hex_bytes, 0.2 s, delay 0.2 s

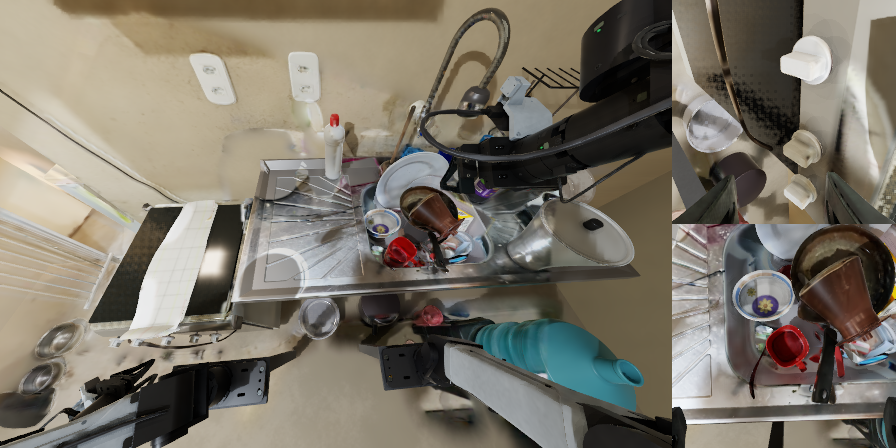R 246 232 234, -5 89 46, 100 1 7, 98. L -516 701 -77, 10 78 62, -5 -62 79, 45. Camera 550, 3 85 53, 100 -3 0

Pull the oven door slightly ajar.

80080080080080080000080864B93F7478447D6899
